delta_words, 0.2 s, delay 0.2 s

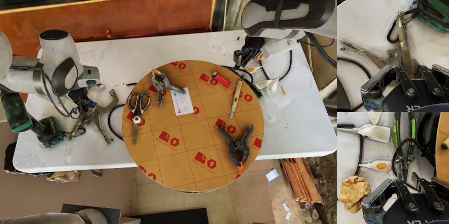R 250 705 516, -19 98 -11, -85 -22 -47, 30. L -362 745 343, -13 97 -22, -88 -1 48, 32. Camera 763, -4 91 41, 100 5 0

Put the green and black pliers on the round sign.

R left 2 up 3 near 2 ccw 1 tipleft 1 open 1 L close 32
